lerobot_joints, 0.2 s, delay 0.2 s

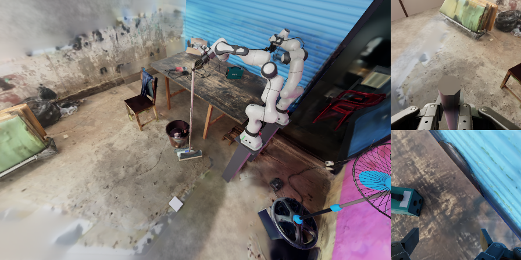R joints -16 25 -30 -79 24 127 -24, 629 -768 420, 42 -23 -88, -47 -88 1, 88. L joints 116 -30 -98 -96 12 128 -58, 683 460 488, 29 70 -65, 90 -44 -7, 23. Camera -281 1294 1109, 47 -46 -75, -64 -77 8
{"right_j1.pos": -16.2, "right_j2.pos": 25.2, "right_j3.pos": -30.4, "right_j4.pos": -78.5, "right_j5.pos": 23.5, "right_j6.pos": 126.8, "right_j7.pos": -23.6, "right_grip.pos": 100, "left_j1.pos": 116.5, "left_j2.pos": -30.3, "left_j3.pos": -97.7, "left_j4.pos": -95.8, "left_j5.pos": 12.3, "left_j6.pos": 128.4, "left_j7.pos": -58.4, "left_grip.pos": 26}

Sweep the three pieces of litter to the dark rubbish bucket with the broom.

{"right_j1.pos": -16.2, "right_j2.pos": 25.2, "right_j3.pos": -30.4, "right_j4.pos": -78.5, "right_j5.pos": 23.5, "right_j6.pos": 126.8, "right_j7.pos": -23.6, "right_grip.pos": 100, "left_j1.pos": 86.6, "left_j2.pos": -25.3, "left_j3.pos": -63.5, "left_j4.pos": -108.2, "left_j5.pos": 16.9, "left_j6.pos": 129.8, "left_j7.pos": -50.9, "left_grip.pos": 0}
